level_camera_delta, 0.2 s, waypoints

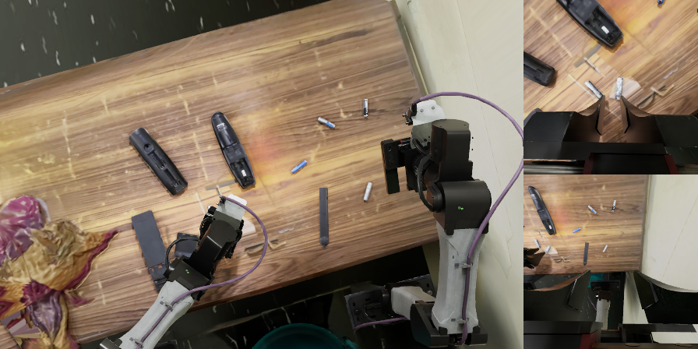R 290 1134 164, -11 88 47, 98 0 22, 87. L -80 1398 60, 27 75 60, 92 -1 -40, 30. Camera 1438, 0 99 13, 100 0 0

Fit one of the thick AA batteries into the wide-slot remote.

L509493505503503498499
